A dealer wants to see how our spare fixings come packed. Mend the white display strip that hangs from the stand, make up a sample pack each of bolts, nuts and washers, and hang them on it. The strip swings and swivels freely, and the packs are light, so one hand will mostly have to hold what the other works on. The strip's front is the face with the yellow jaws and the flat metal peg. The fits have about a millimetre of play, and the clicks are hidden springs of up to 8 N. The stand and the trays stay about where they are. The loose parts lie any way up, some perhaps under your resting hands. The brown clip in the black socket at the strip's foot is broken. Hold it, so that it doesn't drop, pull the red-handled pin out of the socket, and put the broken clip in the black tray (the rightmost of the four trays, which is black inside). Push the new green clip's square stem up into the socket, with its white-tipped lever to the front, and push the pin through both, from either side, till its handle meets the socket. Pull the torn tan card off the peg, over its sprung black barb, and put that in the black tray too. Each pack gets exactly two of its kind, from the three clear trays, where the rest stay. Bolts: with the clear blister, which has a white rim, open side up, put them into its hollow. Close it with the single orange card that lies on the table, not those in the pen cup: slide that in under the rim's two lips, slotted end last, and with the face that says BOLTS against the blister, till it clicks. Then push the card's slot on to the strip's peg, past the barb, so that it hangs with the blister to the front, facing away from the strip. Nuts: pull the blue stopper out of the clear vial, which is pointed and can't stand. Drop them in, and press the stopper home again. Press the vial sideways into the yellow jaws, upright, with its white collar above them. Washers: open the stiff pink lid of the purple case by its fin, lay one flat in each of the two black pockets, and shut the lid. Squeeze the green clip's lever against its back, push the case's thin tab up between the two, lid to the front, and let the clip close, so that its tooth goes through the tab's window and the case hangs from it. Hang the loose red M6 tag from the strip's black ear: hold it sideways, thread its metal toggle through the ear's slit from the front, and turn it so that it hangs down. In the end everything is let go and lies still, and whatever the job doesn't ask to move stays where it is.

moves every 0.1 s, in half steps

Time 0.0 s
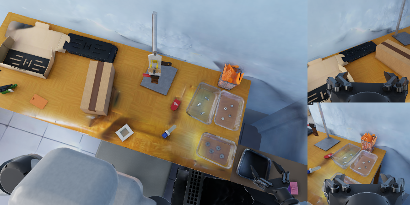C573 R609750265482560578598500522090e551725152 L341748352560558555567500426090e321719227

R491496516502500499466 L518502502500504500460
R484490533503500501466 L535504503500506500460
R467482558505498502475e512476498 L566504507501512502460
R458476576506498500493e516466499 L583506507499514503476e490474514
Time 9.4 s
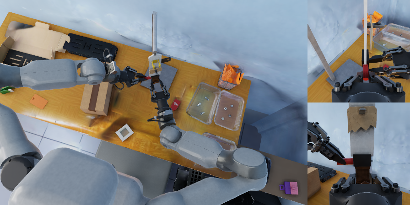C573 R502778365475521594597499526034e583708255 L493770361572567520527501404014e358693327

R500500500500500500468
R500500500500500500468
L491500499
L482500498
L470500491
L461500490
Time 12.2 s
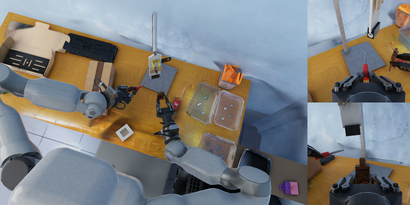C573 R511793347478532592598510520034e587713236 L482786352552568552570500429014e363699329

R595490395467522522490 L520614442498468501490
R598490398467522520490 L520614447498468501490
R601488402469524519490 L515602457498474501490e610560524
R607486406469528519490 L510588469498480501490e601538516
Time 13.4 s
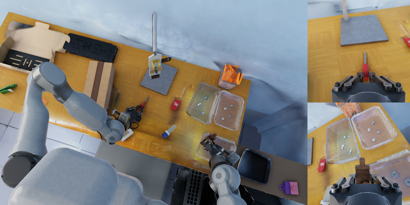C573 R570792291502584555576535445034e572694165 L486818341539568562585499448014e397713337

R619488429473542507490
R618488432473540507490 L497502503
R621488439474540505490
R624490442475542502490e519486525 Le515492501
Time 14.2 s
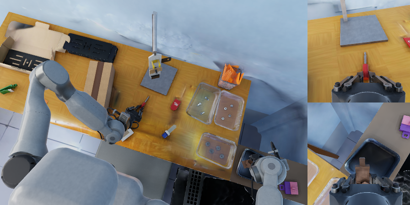C573 R619790265520597512527506404034e577693173 L486818341539568562585499447014e400710338

R583540476483528500490
R548566492491516499490
R514576493494506502490
R501566496
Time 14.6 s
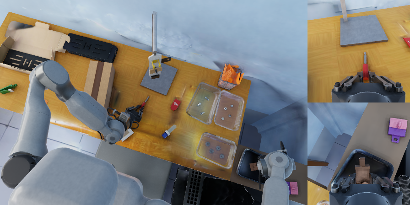C573 R629800263521598505516501401034e582694181 L486818341539568562585499447014e400710338

R497548497
R495536498
R497524499
R497516499
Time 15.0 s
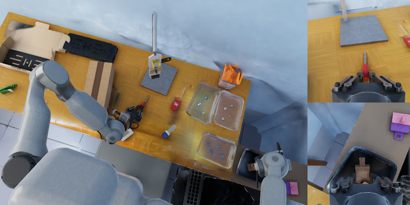C573 R628806263521598504516501401034e583694184 L486818341539568562585499447014e400710338

R500508500
hold
hold
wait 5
R498500501500500500522 L500500500500498500514
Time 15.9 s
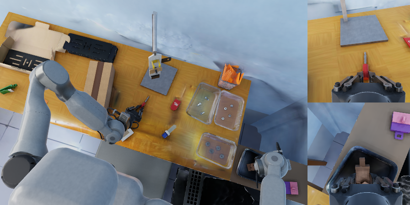C573 R628807263520598504516500401034e583694184 L486818341539568562585500447014e400710338

R498498501500500500522 L500498500500498500513
R497480499500500500519 L499480496500500500511
R496464499500500500506 L501464489
R493434504 L489438493500502500500
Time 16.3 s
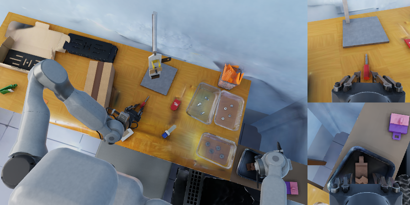C573 R628803262520598503516499401053e582694183 L484814341537569562585501448025e398706338

R487416505 L478422497498502501500
R451426530504492499500 L446422523492506507500
R413448549504484499500 L419430543487510511500
R384480561504478499500 L401434562487508513500
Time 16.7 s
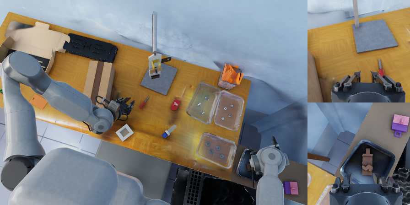C573 R619792266521598504520500402053e581694179 L473803345536574557583502445025e383692337

R382500564504478499500 L402440559488510515500
R377512561504478499500 L403444561488510515500
R377516559502478499500 L399446564487508513500
R375516560502476499500 L392454561488508515500e394464425
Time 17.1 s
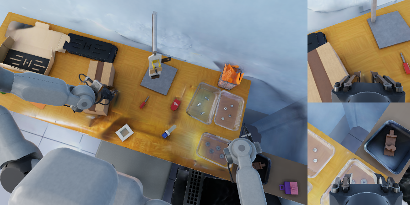C573 R594793280522597511535503406053e584696186 L449792357530585544578505437025e357675323

R375516562502476499500 L386460556488508515500e407476426
R375516560502476499500 L382470545488508515500
R373516561502476499500 L377476542489508517500
R373516561501476497500 L377484536486508515500
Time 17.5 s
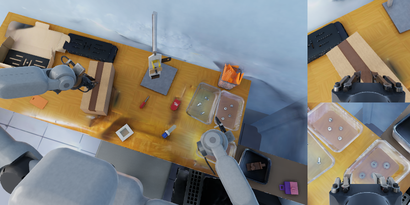C573 R574795291522596515546504411053e588699198 L428788363523591533572507431025e342672311

R373516561501474497500 L376484539486508515500e477460457
R369516562502474499500 L373486535489508517500e514422472
R371516561501476497500 L368486535489508518500
R371516561503476497500e492518649 L366494527488508519500
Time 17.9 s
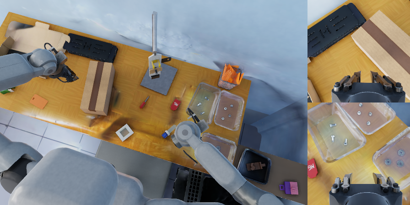C573 R548799304522596520559503420053e590706225 L400786369514597520566507425025e342661304

R367516563503474497500e479510655 L364500523488508519500e528450497
R374510564502474495500 L365502519488508519500e538454506
R374510564502476495500 L365502519488510519500
R373514563503476497500 L366504517485510518500
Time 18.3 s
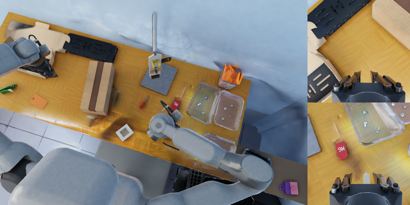C573 R524801316521594526571503429053e583709254 L374787371503600509559506419025e348653305

R373516561503476497500e424486649 L368506516487508517500
R374516558502478495500e411472647 L367516506488508519500e545490533
R379508565503476490500 L368524497487508517500e545498538
R389508557502480493500 L368532486485510518500
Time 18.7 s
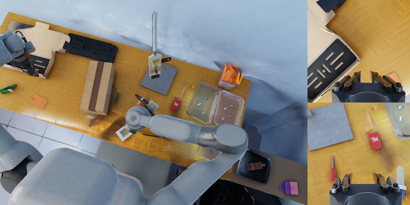C573 R501804328521593530580501440053e567707279 L347791372491600500553504415025e354653311

R402508547502482495500 L369538482487508517500
R423508535501486497500e429478565 L378540478486508515500
R437506526501490497500e438470553 L376540477486508515500
R462500524503492497500 L390534481490508514500
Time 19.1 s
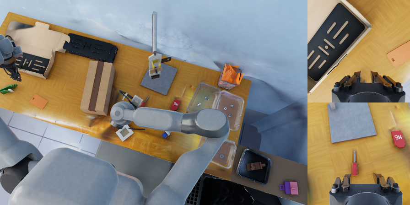C573 R487806335520592533585501447053e554706291 L323798367480598491547502412025e355661316

R470500517501494497500 L405530482491506511500
R484500508 L430524486492504507500
R489500504 L442520490492504507500
R496500499 L459514493496504506500
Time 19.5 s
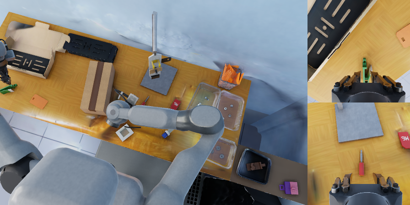C573 R484806337520592534586500448053e550705294 L309802365475596487545500411025e354667318

Re495486504 L471512495497504503500e489518499
Re497486503 L484508497
L493506498
hold
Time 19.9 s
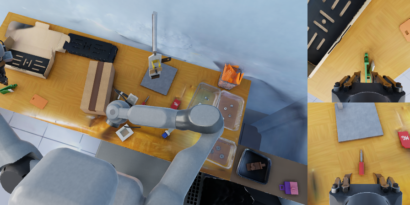C573 R484806337520592533586500448053e550704294 L305803364473595486544499410025e352669318

hold
hold
hold
hold
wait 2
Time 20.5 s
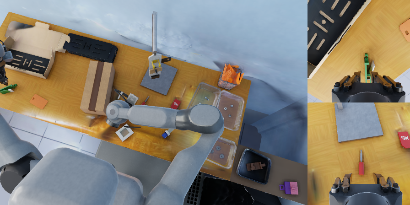C573 R484806337520592533586500448053e550704294 L305804364473595486543499410025e352670318

R503516508500500500483 L499508498499498503488
R505530515500502500483 L497514497499498503488
R510544518500504500487 L492524496500498500491
R510548518 L490528497502496499500
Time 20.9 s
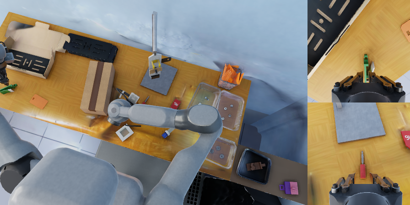C573 R484811339520592534585500447038e549706294 L305806364473595485544499410014e352672319

R510542511 L487534494
R509532508 L488534496
R506518504 L491528499
R503512503 L493522498
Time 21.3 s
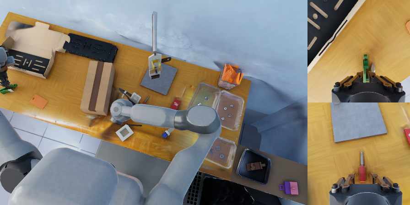C573 R486817341521592533585500447037e549709294 L302814362473595485546499411014e351677320

R501506502 L494516500
L496512501
L496506501
L499502503
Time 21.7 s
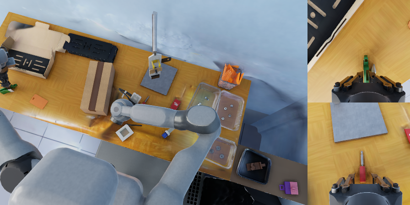C573 R486818341521592533585500447037e549710294 L302816362473595485546499411014e351679321

hold
hold
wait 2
R500500500500500500464 L500500500500500500486
R500500500500500500464 L500500500500500500486
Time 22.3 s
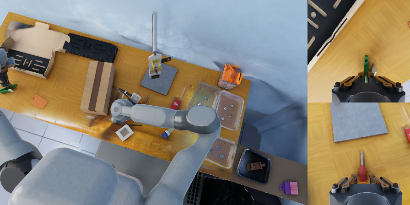C573 R486818341521592533585500447019e549710294 L302816362473595485546499411006e351679321

R500500500500500500475 L500500500500500500493
R500500500500500500488
R500500500500500500488
R500500500500500500488
R500480500 L500482500
R500460500 L500464500
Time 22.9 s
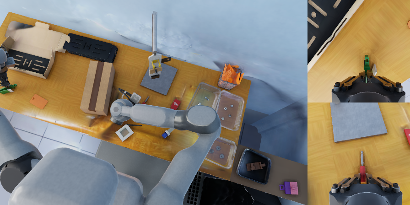C573 R486816341521592533585500447013e549708294 L302814362474595485546499411005e350677319

R503434503504488499490 L507434502502498495496
R507420508507478496490 L515416499508498491496
R517438511515454488490 L538402493522494471496
R520462514522434484490 L562400479531490455496
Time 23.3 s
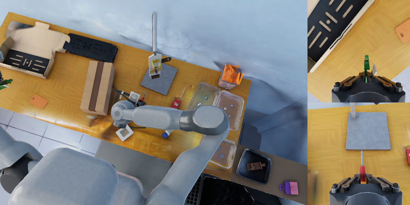C573 R486804344515588545596498471013e554699291 L307796362487599495548502412005e344663307

R530484500521430482490 L571400471535486448496e415428339
R532486502519430483490 L578402475536488445496e434446345
R535484503519430481490 L577404478538488445496
R537484504521432480490 L572402475537488447496
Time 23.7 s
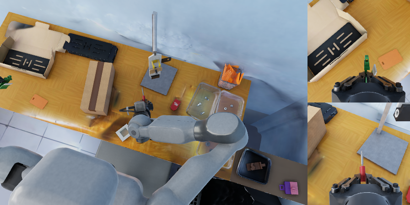C573 R489801345496578562596487523013e564688283 L322776358525594522557504418005e333651278

R535484505521432482490 L567400473535486448496
R537486504521432482490 L567400473535486448496
R542482507521434482490 L573406473536488450496
R546484510523434481490 L578410475536490450496
